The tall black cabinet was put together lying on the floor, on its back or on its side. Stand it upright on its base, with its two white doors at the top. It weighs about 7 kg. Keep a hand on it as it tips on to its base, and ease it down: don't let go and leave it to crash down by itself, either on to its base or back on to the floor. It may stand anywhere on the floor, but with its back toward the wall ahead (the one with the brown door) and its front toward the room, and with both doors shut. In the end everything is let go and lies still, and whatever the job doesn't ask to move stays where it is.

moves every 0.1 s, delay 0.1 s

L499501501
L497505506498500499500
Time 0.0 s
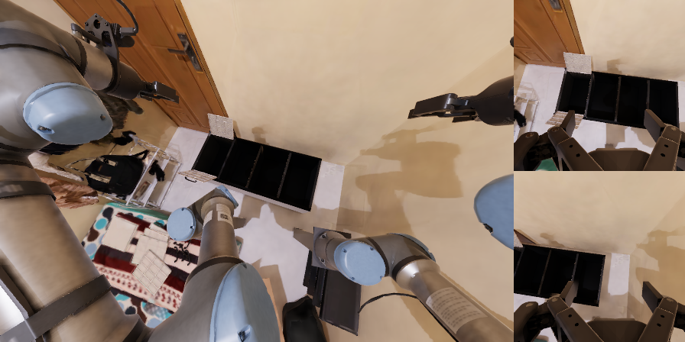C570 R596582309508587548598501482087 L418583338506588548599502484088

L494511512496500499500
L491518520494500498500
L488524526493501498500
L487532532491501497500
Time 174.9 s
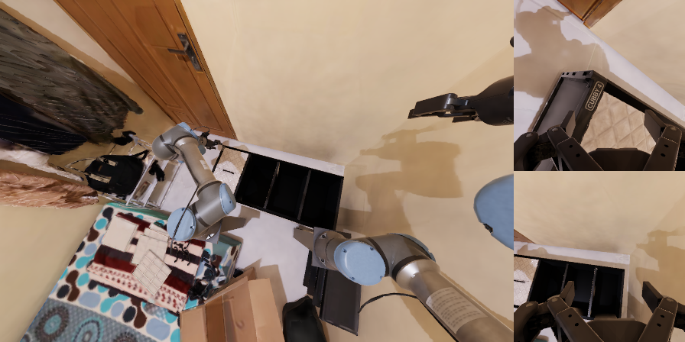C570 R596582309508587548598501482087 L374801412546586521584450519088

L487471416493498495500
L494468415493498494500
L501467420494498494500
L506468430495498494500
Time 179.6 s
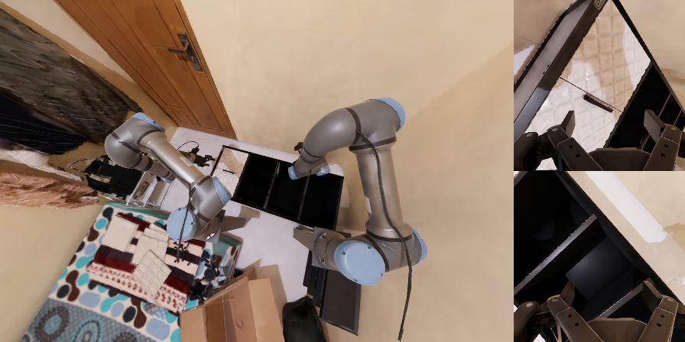C570 R551760351484598509586510551087 L374783367556582512577443529088

R464526488503492501500
R448540479504488501500
R437550468505484502500
R430556456506481502500
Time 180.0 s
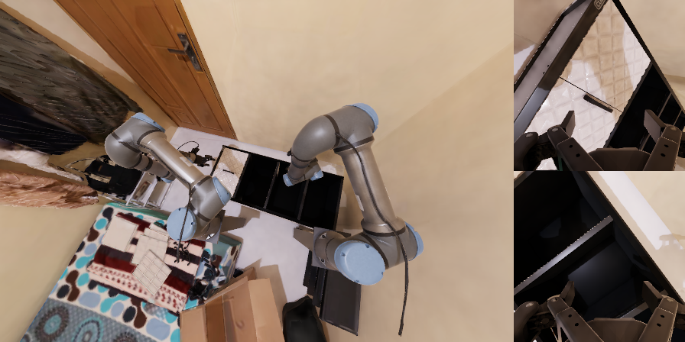C570 R535772345481598511578508562087 L374783367556582512577443529088

R430558444506479503500
R435558433506479503500
R445555426506479504500
R457550421506479505500
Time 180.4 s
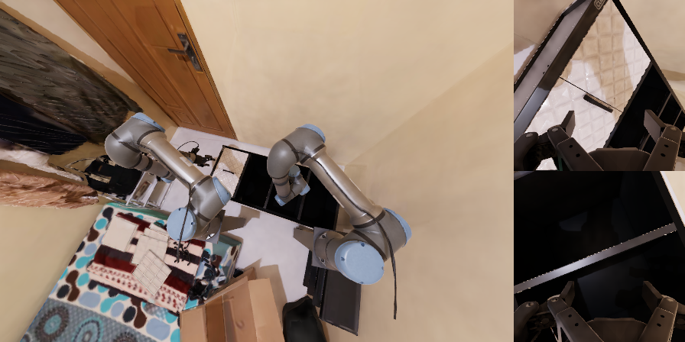C570 R511793322474596512558505581087 L374783367556582512577443529088

R470542423505480505500
R481534429504482504500
R490526440503484503500
R496519454502488503500
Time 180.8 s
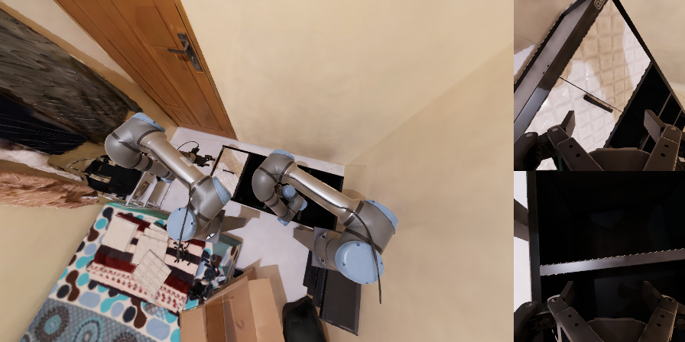C570 R502806296466593510537503593087 L374783367556582512577443529088

R499511472501493502500
R500504488501497501500
R500501498
hold
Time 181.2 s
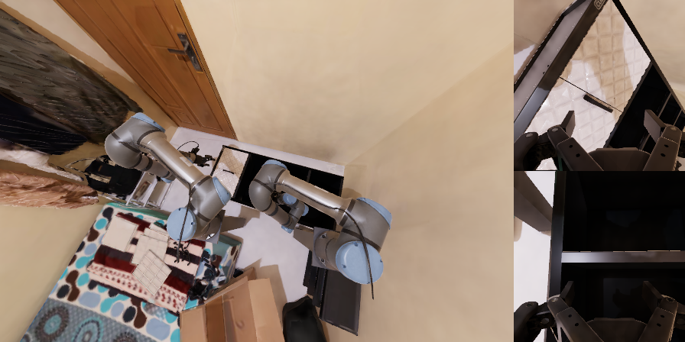C570 R502809289464593509531503595087 L374783367556582512577443529088

hold
hold
hold
R498500494500500500474
R495500489500500500474
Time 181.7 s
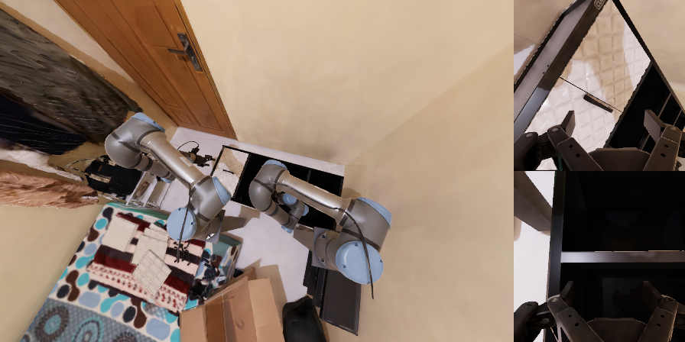C570 R502809289464593509531503595087 L374783367556582512577443529088

R493500484500500500475
R494500485500500500490
R494500484
R496499490
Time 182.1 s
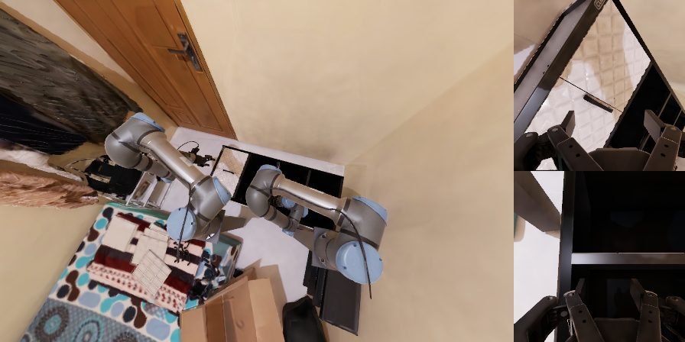C570 R499809283463593509531502595062 L374783367556582512577443529088

R496500489500500500482
R495501489500500500482
R493502485500500500483
R493502486
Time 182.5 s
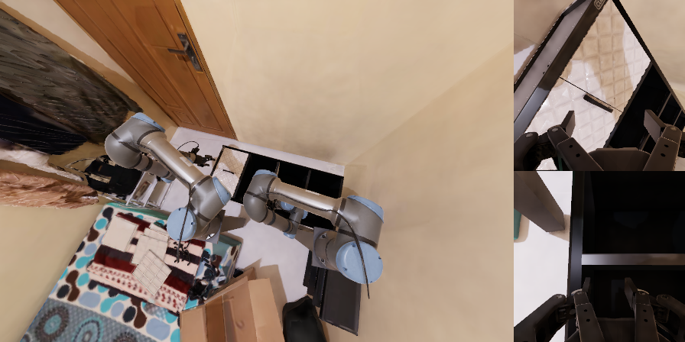C570 R497809280463593509531502595046 L374783367556582512577443529088

R493502485
R496501490
R496503490
R495506491
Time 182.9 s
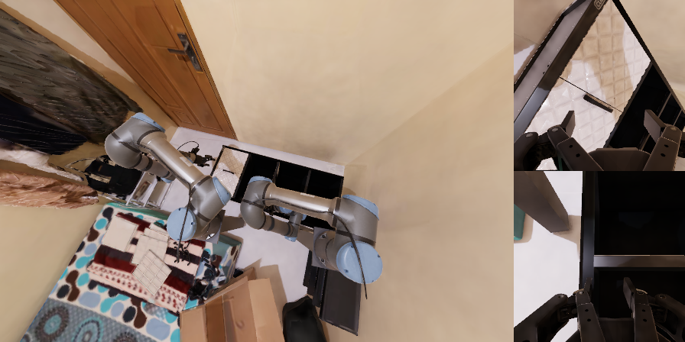C570 R495810275463593509531502595044 L374783367556582512577443529088

R493508487
R493508488
R493508488
R495506493
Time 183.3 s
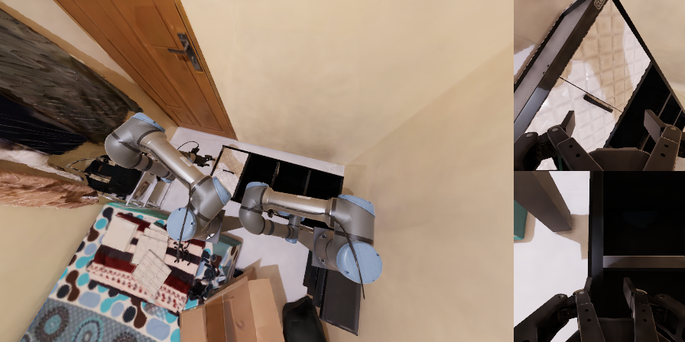C570 R493813271464593509531502595044 L374783367556582512577443529088

R496508495
R498510496
R497513495
R498512496
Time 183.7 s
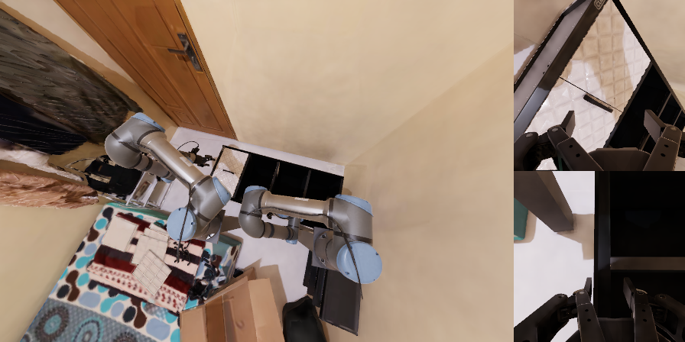C570 R491816268463593509531502595044 L374783367556582512577443529088

R498509497
R499508498
R499508499
R499509499
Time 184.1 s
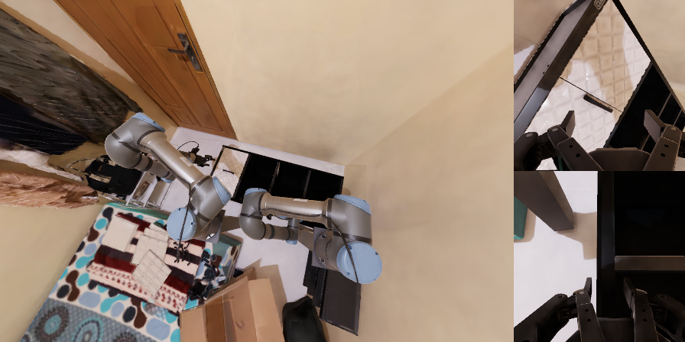C570 R491820268463593509531502595044 L374783367556582512577443529088

R499508499
R500507499
R500506500
R500505500
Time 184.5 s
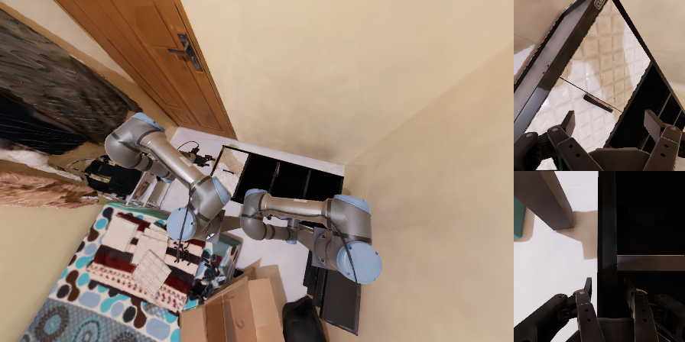C570 R491822267463593509531502595044 L374783367556582512577443529088

R499505500
R500505500
R500505500
R500504500
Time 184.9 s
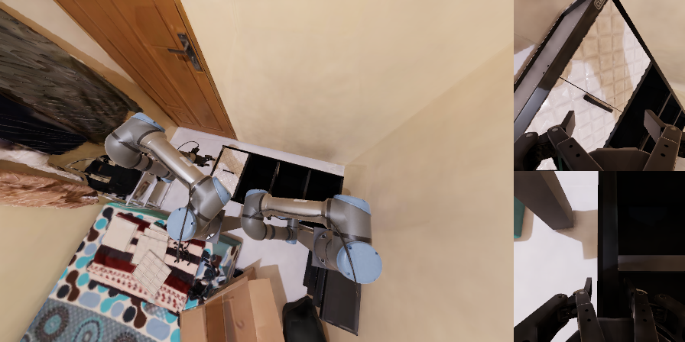C570 R490824267463593509531502595044 L374783367556582512577443529088

R500503500
R500503500
R501503500
R500503500
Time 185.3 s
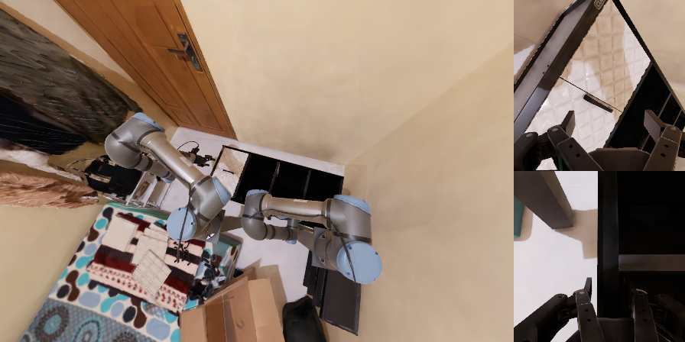C570 R490825267463593509531502595044 L374783367556582512577443529088

R500503500
R500503500
R500503500
R500503500
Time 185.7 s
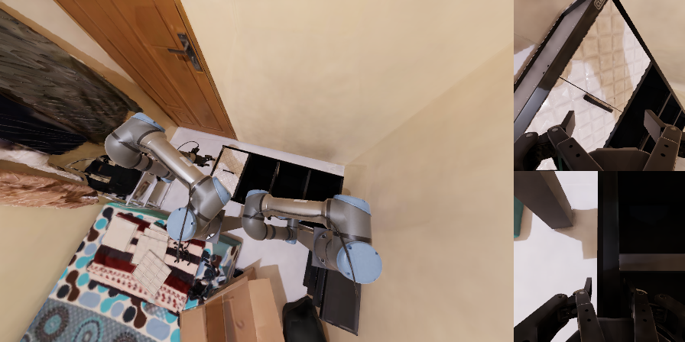C570 R490826267463593509531502595044 L374783367556582512577443529088

R500503500
R500503500
R500503500
R500503500
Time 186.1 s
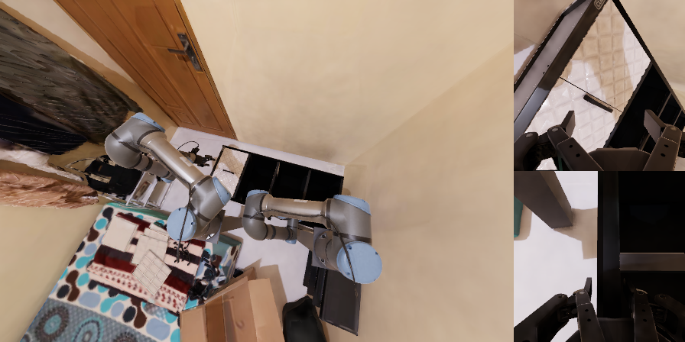C570 R490827267463593509531502595044 L374783367556582512577443529088

hold
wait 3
R501500501
R501500503
R501500504
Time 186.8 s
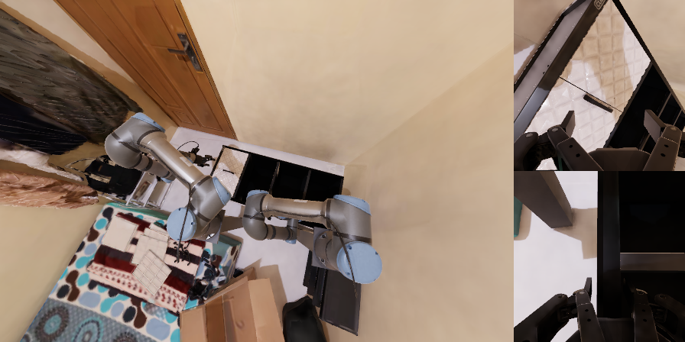C570 R491828268464593510531502595044 L374783367556582512577443529088

R501500503
R499499502
R499499502
R499499502
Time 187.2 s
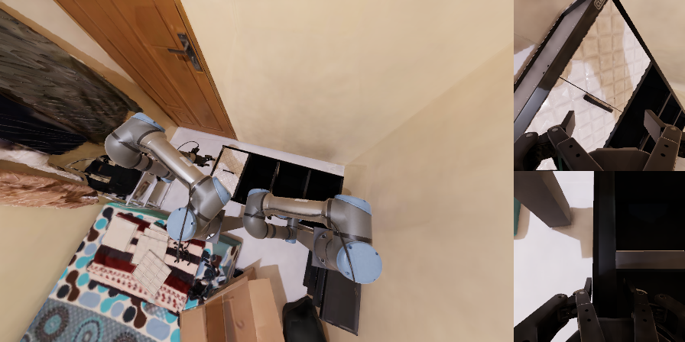C570 R491828268464593510531502595044 L374783367556582512577443529088

R499499502
R499499502
R499499503
R499499504
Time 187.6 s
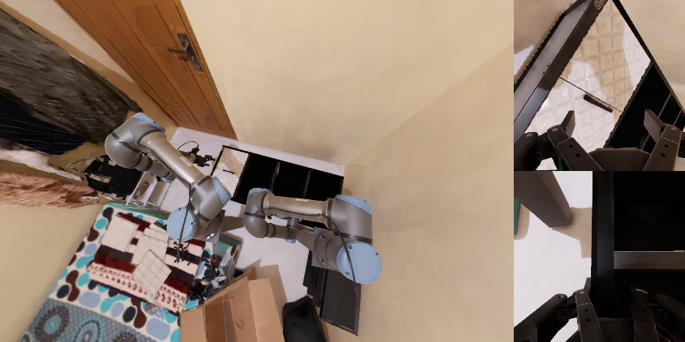C570 R491828269464593509531503595045 L374783367556582512577443529088

R499499505
R500499505
R500499505
R500499506
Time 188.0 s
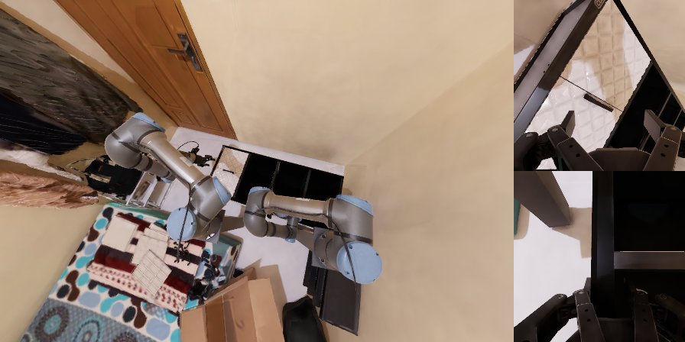C570 R492828270464593509531503595045 L374783367556582512577443529088

R500499506
R500499507
R500499508
R500499509
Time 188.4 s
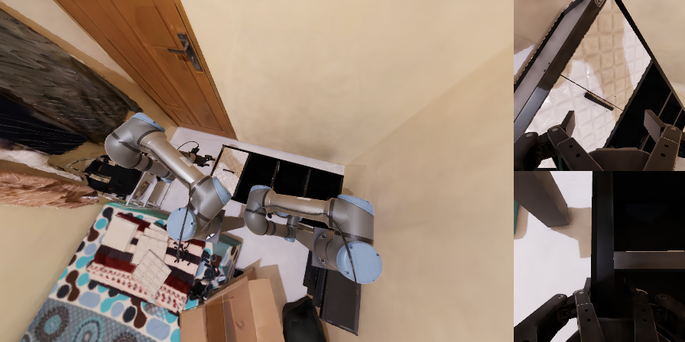C570 R492828271464593509531503595045 L374783367556582512577443529088

R500499510
R500499508
R500499508
R500499507
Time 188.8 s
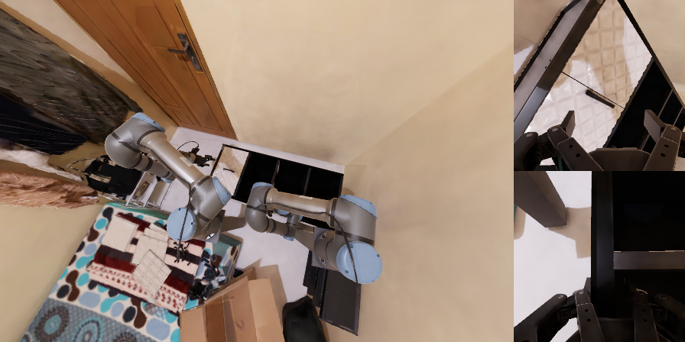C570 R493828273464593509531503595045 L374783367556582512577443529088

R500499508
R500499507
R500499506
R500499506
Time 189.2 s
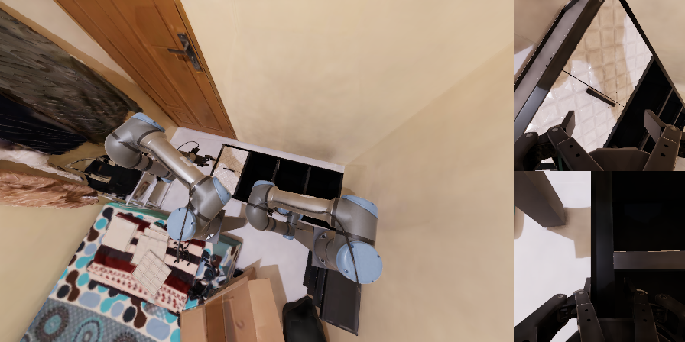C570 R493828275464593509531503595045 L374783367556582512577443529088

R500499506
R499499506
R499499506
R499498506
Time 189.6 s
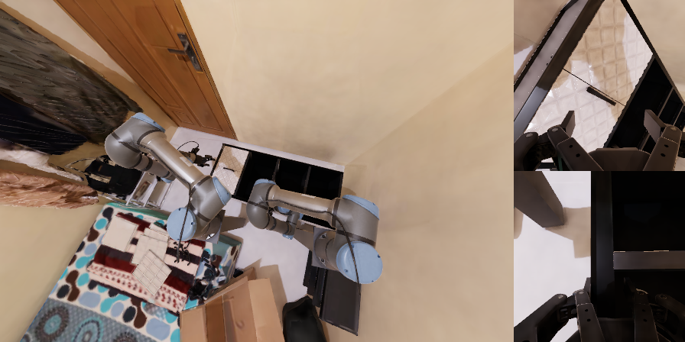C570 R494828276464593509531503595045 L374783367556582512577443529088

R499498505
R499498505
R499499505
R500499505
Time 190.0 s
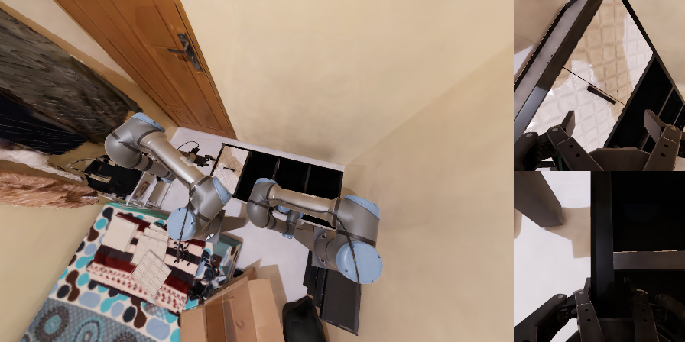C570 R494828277464593509531503595045 L374783367556582512577443529088

R499499505
R499499505
R499499505
R499499505
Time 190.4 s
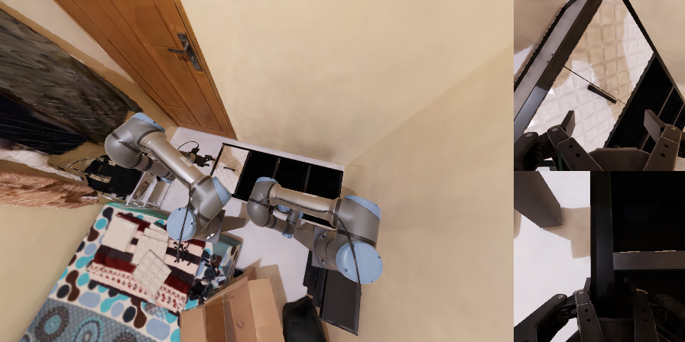C570 R494828278464593509531503595045 L374783367556582512577443529088

R500499505
R499499504
R499499503
R499499503
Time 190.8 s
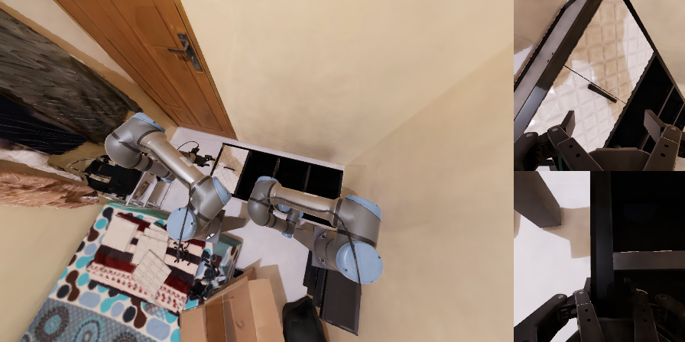C570 R494828279464593509531503595045 L374783367556582512577443529088

R499499503
R499499503
R498499502
R498499502
R498499502
R498499502
R498499502
R498499502
R499499502
R499499502
R498499502 L509502500499502500500
R498499502 L534508499497507500500
R498499502 L570516494494515499500
R499499502 L602523485492522499500
R498499502 L623526471490527499500
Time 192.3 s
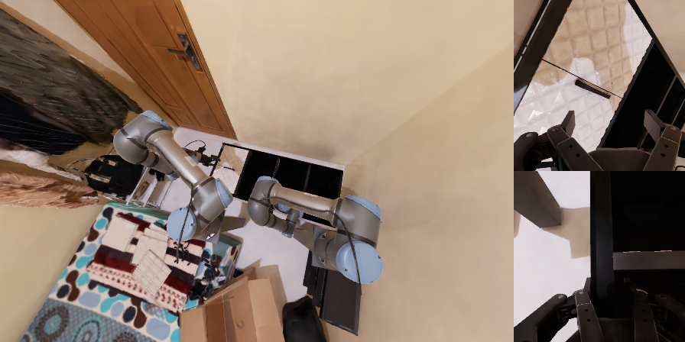C570 R494828279464593509531503595045 L394787365557582499581444520088

R498499502 L631528454489530500500
R498499502 L629528438488532501500
R498499502 L617526426489532502500
R498499502 L598522421490530503500
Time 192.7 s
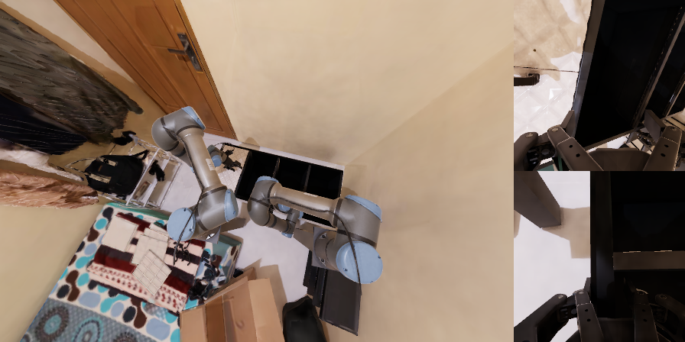C570 R494828279464593509531503595045 L441797345549580466584446495088

R499499502 L576518424491527504500
R499499502 L553513437493521503500
R498499502 L531508458496513502500
R498499502 L513503481498505501500
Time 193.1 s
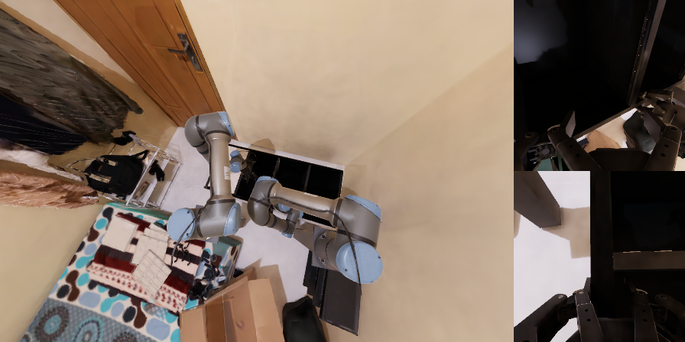C570 R494828279464593509531503595045 L462802324535578448582448477088

R498499502 L503501495
R498499502
R498499502
R499499502
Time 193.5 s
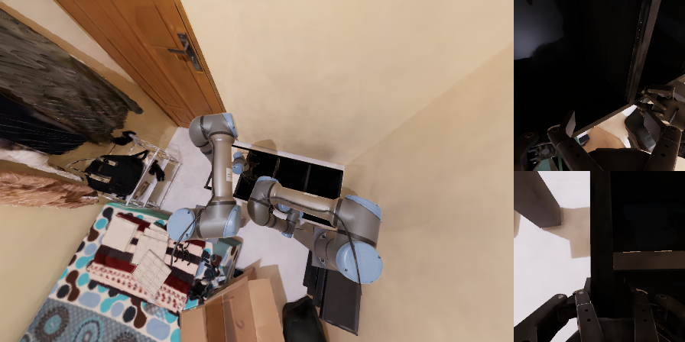C570 R494828279464593509531503595045 L464803321533577446582448476088

R498499502
R498499502
R498499502
R499499502
R498499502
R498499502
R498499502
R499499502
R498499502
R498499502 L500506499500500500460
R498499502 L501512498500500500460
R499499502 L501517498500500500460
R498499502 L501517499500500500460
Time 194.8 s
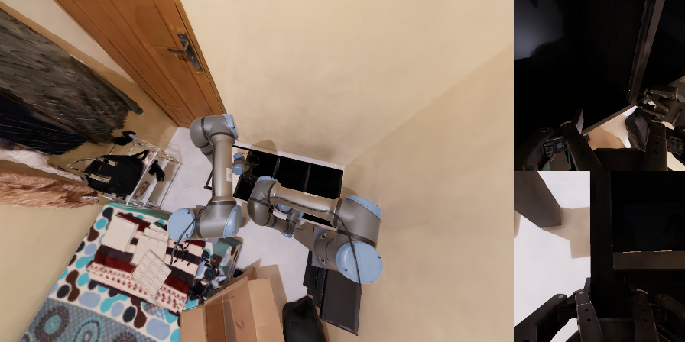C570 R494828279464593509531503595045 L464805320533577446582448476061

R498499502 L501517499500500500460
R498499502 L501516499500500500460
R499499502 L501515498500500500472
R499499502 L501515498500500500488
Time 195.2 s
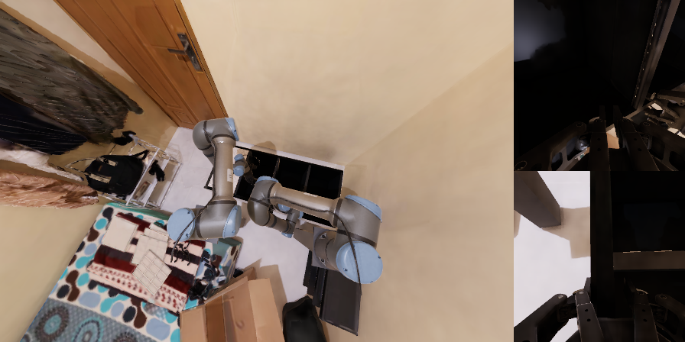C570 R494828279464593509531503595045 L464812319533577446582448476005

R498499502 L502516497
R498499502 L502516497
R498499502 L502516497
R498499502 L502516497
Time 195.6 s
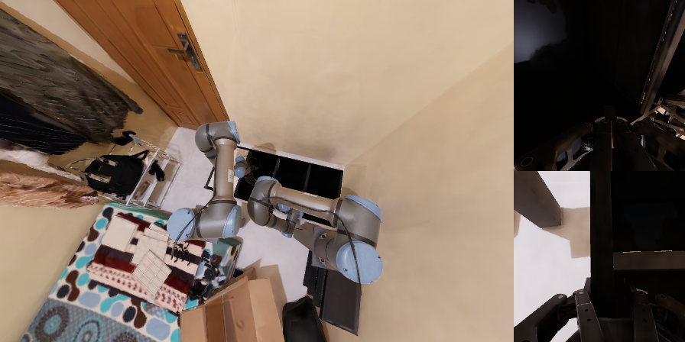C570 R494828279464593509531503595045 L465818318533577446582448476001

R498499502 L502517497
R498499502 L502515497
R499499502 L502515497
R499499502 L502515496
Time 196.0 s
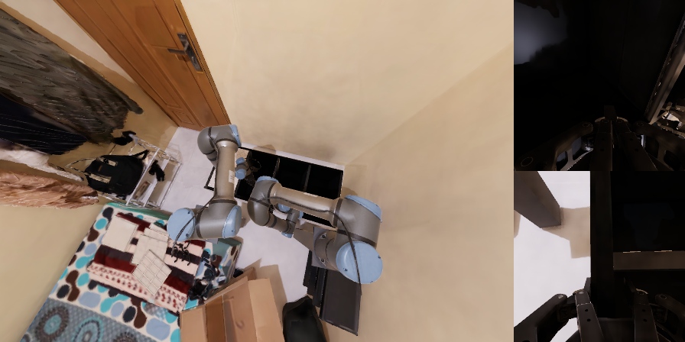C570 R494828279464593509531503595045 L465823317533577446582448476001

R498499502 L502516496
R498499502 L502516496
R498499502 L502516496
R498499502 L502516496
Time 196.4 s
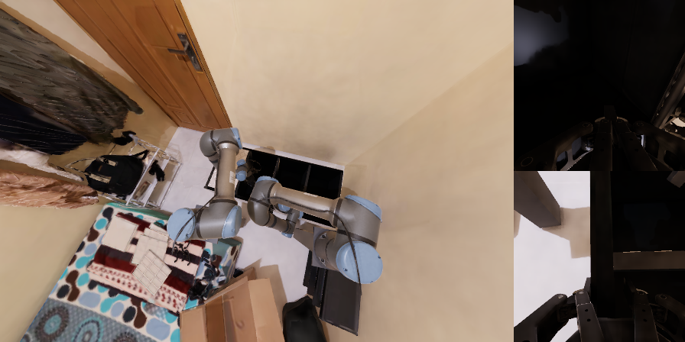C570 R494828279464593509531503595045 L466828315533577446582448476001

R498499502 L502515496
R499499502 L502515496
R498499502 L502515495
R498499502 L503515494
